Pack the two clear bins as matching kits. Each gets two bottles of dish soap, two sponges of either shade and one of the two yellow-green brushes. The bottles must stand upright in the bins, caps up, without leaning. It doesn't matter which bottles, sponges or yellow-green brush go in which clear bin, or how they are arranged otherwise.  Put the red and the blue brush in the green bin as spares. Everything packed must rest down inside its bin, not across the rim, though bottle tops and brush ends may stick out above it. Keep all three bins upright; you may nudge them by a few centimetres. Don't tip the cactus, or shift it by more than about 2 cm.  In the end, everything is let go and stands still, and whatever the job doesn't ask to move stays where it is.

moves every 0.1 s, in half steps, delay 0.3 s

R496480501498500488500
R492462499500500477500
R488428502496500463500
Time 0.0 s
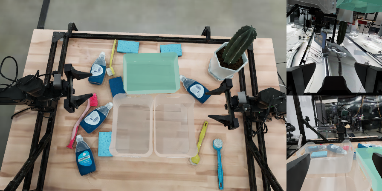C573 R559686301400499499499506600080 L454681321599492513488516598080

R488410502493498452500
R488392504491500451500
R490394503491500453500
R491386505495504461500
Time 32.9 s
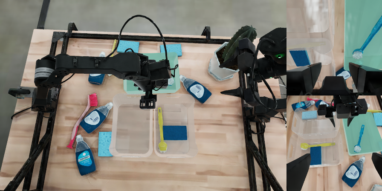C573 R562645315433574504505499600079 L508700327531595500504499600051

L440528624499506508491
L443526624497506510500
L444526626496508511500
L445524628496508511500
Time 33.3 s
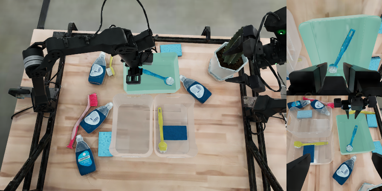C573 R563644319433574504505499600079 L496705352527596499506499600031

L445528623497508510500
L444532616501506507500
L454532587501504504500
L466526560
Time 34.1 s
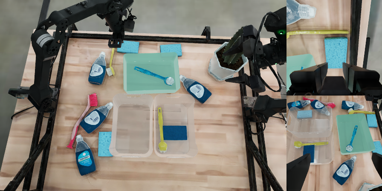C573 R563644319433574504505499600079 L477716390518598495512503599030

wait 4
L504524502
L508550501502502499500
L510570500
L509572498
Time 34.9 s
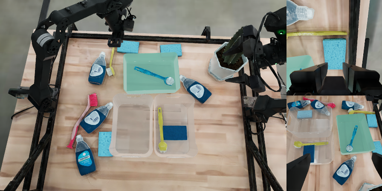C573 R563644319433574504505499600079 L477716390519598495513502599030

L509552498
L504536499
L496518485498506501500
L486510473500512503500
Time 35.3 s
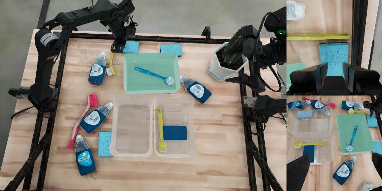C573 R563644319433574504505499600079 L479729390519598495514502599030

L482504468501516502500
L484504467500516500500
L491504482500510500500
L495504494
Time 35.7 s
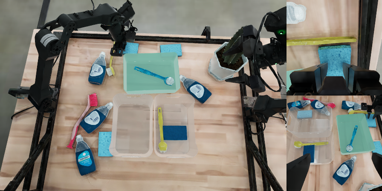C573 R563644319433574504505499600079 L478731386519598495520502598030

hold
hold
hold
hold
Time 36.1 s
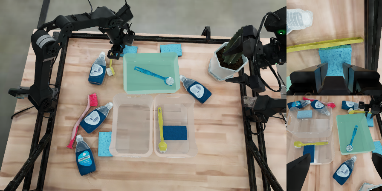C573 R563644319433574504505499600079 L476731384519598494525502597030

hold
L499482498
L496462498
L497456500498494488540
L497462500495490478540
L497486502495490478538
L497504502497494487519
L498508501499498496507
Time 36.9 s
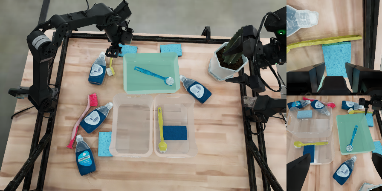C573 R563644319433574504505499600079 L476724383525596493521502598061

hold
hold
hold
L504516505500498497500
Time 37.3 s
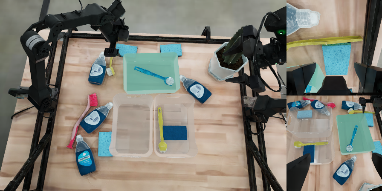C573 R563644319433574504505499600079 L475725384531595492519502598079

L503538508499496498500
L504540505
L501532502
L502516499500500500460
L500506500501500502460
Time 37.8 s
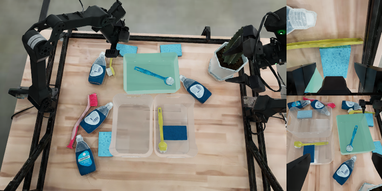C573 R563644319433574504505499600079 L476730384531595492517502599079

L500502500501500502460
L500500500500500500460
L498500501500500500460
L498500501500500500460
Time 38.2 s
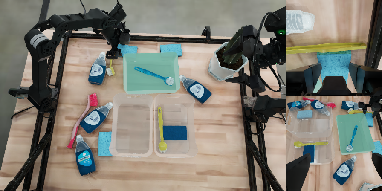C573 R563644319433574504505499600079 L476732384531595493517502598053

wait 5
L501476502500500497490
L500450503
L505426506503498495490
L506416508504498492490
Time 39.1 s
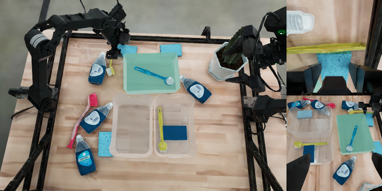C573 R563644319433574504505499600079 L476731384531595492517502599053

L521418481501494489490
L535422454497492487490
L553438415491490489490
L562448392490490490490
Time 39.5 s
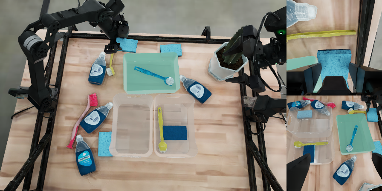C573 R563644319433574504505499600079 L477715385536593495515499599053

L563462376489490493490
L559468374491492495490
L556476371492494496490
L555478370493496498490
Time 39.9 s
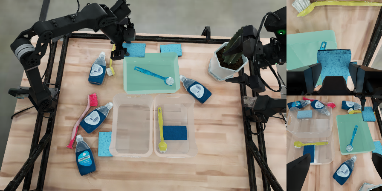C573 R563644319433574504505499600079 L489704365543590492509505600053

L556482371496496501490
L560484373498496501490
L566490374501496502490
L571494377504496502490
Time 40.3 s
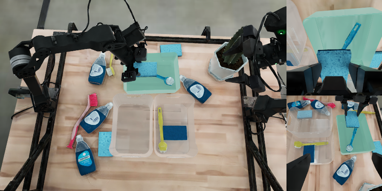C573 R563644319433574504505499600079 L501699339544589489506509599053

L572500382507496505490
L570504383507496505490
L565510379502496506490
L559516374497496505490
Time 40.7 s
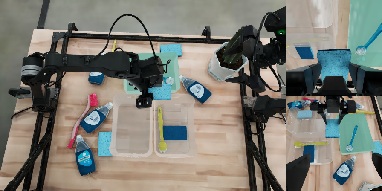C573 R563644319433574504505499600079 L515698314542590493503506600053

L544518398495496504490
L532516421495498504490
L517508461
L506502488
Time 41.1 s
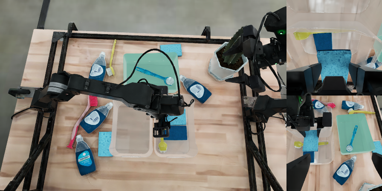C573 R563644319433574504505499600079 L526702290539592494501507600053

hold
hold
hold
hold
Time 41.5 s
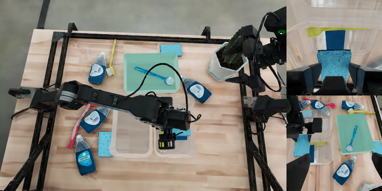C573 R563644319433574504505499600079 L529703286538592493500507600053

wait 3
L504524499
L510548497
L513570497
L515574496
L513574494
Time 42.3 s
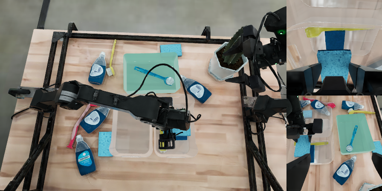C573 R563644319433574504505499600079 L529707285538592493500508600053

L512570496
L509550498
L506534498
L504516499500500500519
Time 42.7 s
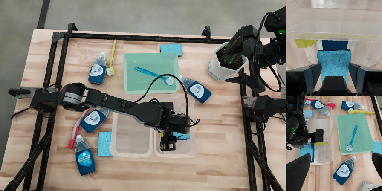C573 R563644319433574504505499600079 L532722284538592493501507600053

L501506502500500500519
L500502503500498500517
hold
hold
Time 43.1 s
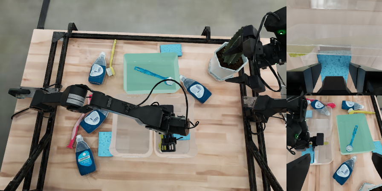C573 R563644319433574504505499600079 L532726284538592493501508600069

hold
hold
hold
hold
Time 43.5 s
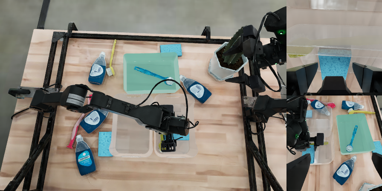C573 R563644319433574504505499600079 L532726284538592493500508600071

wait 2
L492474503
L485448510500498497500
L464422531499490496500
L443414548498484497500
L431420565494474502500
L426428571492468506500
L424444578490460510500
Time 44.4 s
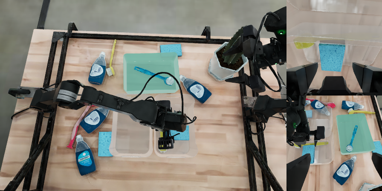C573 R563644319433574504505499600079 L526713289540592495494508599071

L421456581487458513500
L422476588483458514490
L422490592482460512490
L423506597480464511488
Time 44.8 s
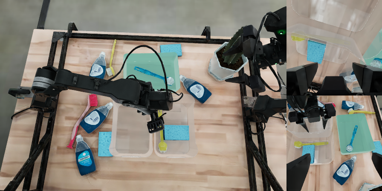C573 R563644319433574504505499600079 L511700304536593499468513594071

L425514598479466509493
L426520600477468510490
L426520600480468511493
L425524598482468512494
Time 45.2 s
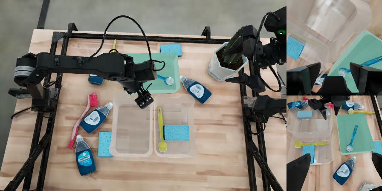C573 R563644319433574504505499600079 L495699324529596495443522579057

L422528595483468514500
L422530595484468515500
L424532594484468515500
L421534593485468517500
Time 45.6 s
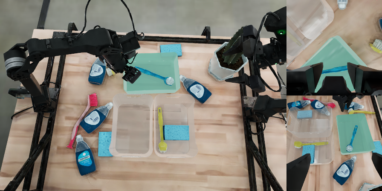C573 R563644319433574504505499600079 L480704344524596488425526561048

L419532595485468517500
L417528591487468516500
L417526589487468513500
L431520570489472509500
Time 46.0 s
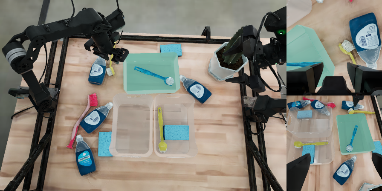C573 R563644319433574504505499600079 L463710362516597482411522539048

L445512553492478506500
L474506528497490502500
L492502509
hold
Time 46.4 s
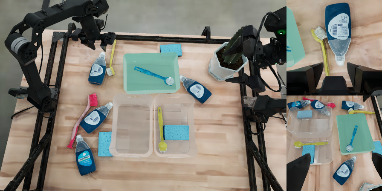C573 R563644319433574504505499600079 L449714377514596478404518519048

hold
hold
hold
hold
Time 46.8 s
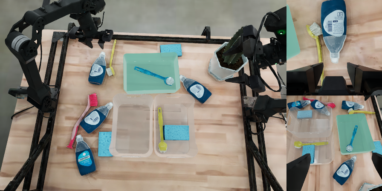C573 R563644319433574504505499600079 L448715378514596478403518518048

hold
L504528499497500500500
L509554495493500501500
L511572491
L513574490
L509558493
L506540495
L503520498500500500484
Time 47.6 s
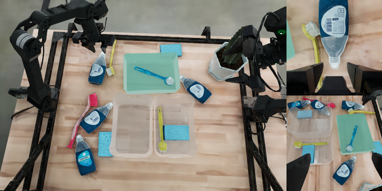C573 R563644319433574504505499600079 L450727376514596475403518518048

L500510497500500500484
L500504500500500500460
L500502500500500500467
L500500500500500500474
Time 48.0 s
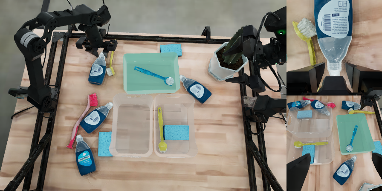C573 R563644319433574504505499600079 L451732375514596475403518518034

L500500500500500500474
L500500500500500500474
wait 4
L500478500
L500456500500500497490
L512438493503506488490
L522432485503510478490
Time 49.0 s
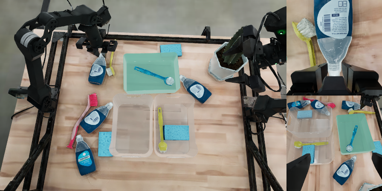C573 R563644319433574504505499600079 L451732376514596475403518518027

L541422465504518469490
L556416448503524465490
L566414435503526465490
L565416433503526465490
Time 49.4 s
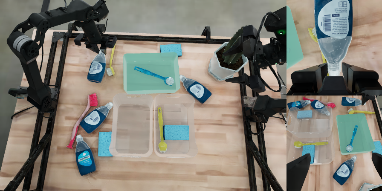C573 R563644319433574504505499600079 L455718373525594476408530524027

L569420433504524463490
L573422432506524462490
L578428431511524463490
L581432431511522463490
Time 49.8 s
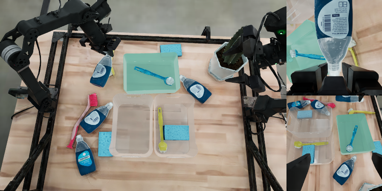C573 R563644319433574504505499600079 L468702360542586471424550540027

L585438430514520463490
L586442432516518462490
L585444430520518461490
L584446429523518461490
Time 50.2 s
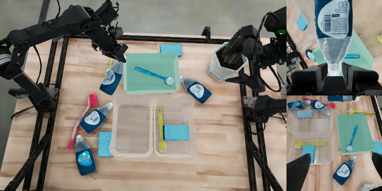C573 R563644319433574504505499600079 L485688346558576470446563555027

L581448431529518459490
L578448431533518458490
L569450433540518458490
L565450433546518456490
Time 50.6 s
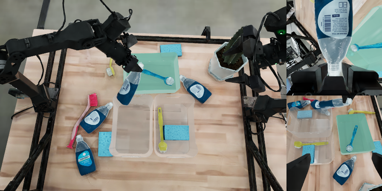C573 R563644319433574504505499600079 L502678332573563473472564571027

L563462435550516453490
L563472435554514452490
L567502439552508453490
L568520441551504455490
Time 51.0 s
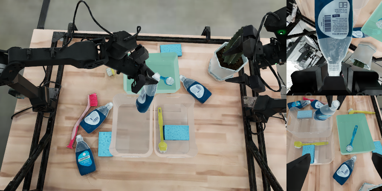C573 R563644319433574504505499600079 L516669318587545479499543590027

L556528455540500463490
L544524465532500472490
L523510484516500485490
L506502495503500495490
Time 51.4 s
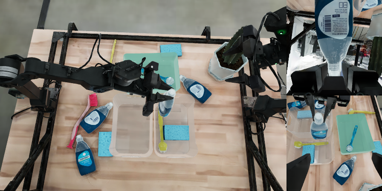C573 R563644319433574504505499600079 L529672306596524487512507599027

hold
hold
hold
hold
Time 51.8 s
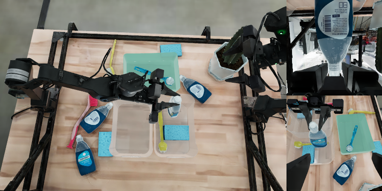C573 R563644319433574504505499600079 L532674304597519488513500599027

L500524500
L500548500500498500490
L500568500
L499574498
L500574500
L501570502
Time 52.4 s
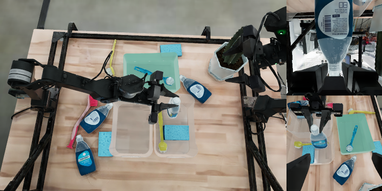C573 R563644319433574504505499600079 L531682304597519488512500599027

L503550500
L501534502
L500516500500500500524
L500506500500500500524
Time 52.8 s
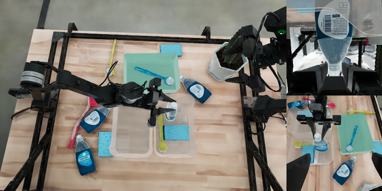C573 R563644319433574504505499600079 L531695304597519488512500599027

L502500499500500500521
hold
hold
hold
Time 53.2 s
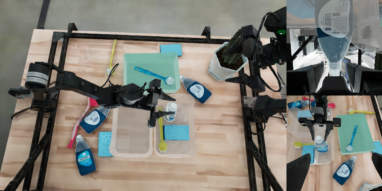C573 R563644319433574504505499600079 L531696304598518488512500599050

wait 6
L476488509497498505500
L453472514493498511500
L431482535481492528500
L420500551471486541500
L420516563462480545500
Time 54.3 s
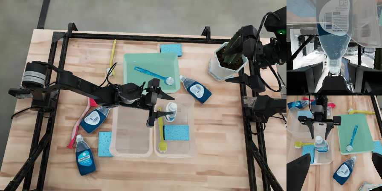C573 R563644319433574504505499600079 L527694306597521489511502599050

L425524567458476544500
L428530573457474542500
L429532574455470540500
L428530573458468541495
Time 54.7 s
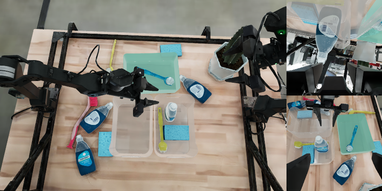C573 R563644319433574504505499600079 L512695317588546493493527596050

L425530572461468541495
L425528572464466541494
L423528574465466543500
L425528572469462545500
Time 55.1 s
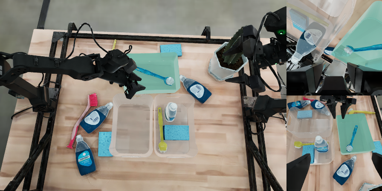C573 R563644319433574504505499600079 L496701332573568494462547579046

L423530571472458545500
L425530570479456545500
L423530571482454545500
L423528571486452544500
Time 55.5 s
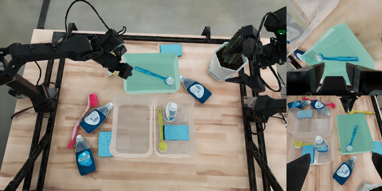C573 R563644319433574504505499600079 L481707347551586494430546554043

L422528569491450543500
L438522557498458532500
L454518544502468522500
L476508521500484510500
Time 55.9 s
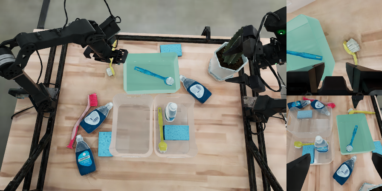C573 R563644319433574504505499600079 L465713361524597497405524522043

L492502506501494504500
hold
hold
hold
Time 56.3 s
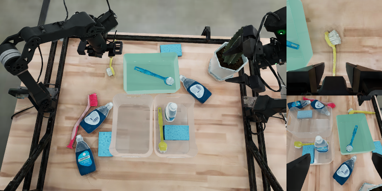C573 R563644319433574504505499600079 L459715366514599500401514508043

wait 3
L505526503504500502500
L509554505509500508500
L511576504506500508500
L510578503
